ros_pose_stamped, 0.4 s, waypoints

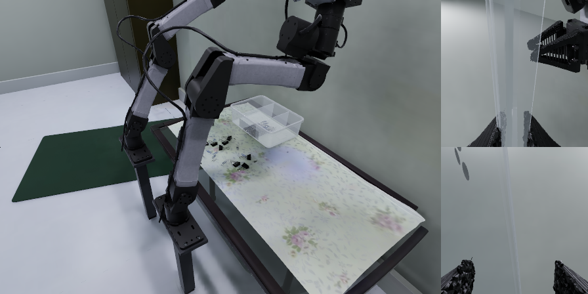R 426 -228 618, 39 28 88, 5 -96 28, 55. L 409 -28 611, 11 -97 22, -21 -24 -95, 15. Camera -153 -679 631, 42 69 -59, 85 -52 0
right_pose: {position: {x: 0.4256, y: -0.2282, z: 0.6178}, orientation: {x: 0.199, y: 0.144, z: 0.969, w: 0.005}}
right_gripper: {position: 0.0554}
left_pose: {position: {x: 0.4090, y: -0.0279, z: 0.6112}, orientation: {x: 0.110, y: -0.615, z: 0.779, w: 0.050}}
left_gripper: {position: 0.0152}

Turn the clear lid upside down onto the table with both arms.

right_pose: {position: {x: 0.4351, y: -0.2197, z: 0.6426}, orientation: {x: 0.137, y: 0.156, z: 0.978, w: 0.021}}
right_gripper: {position: 0.0564}
left_pose: {position: {x: 0.4065, y: -0.0276, z: 0.6134}, orientation: {x: 0.109, y: -0.615, z: 0.779, w: 0.050}}
left_gripper: {position: 0.0000}
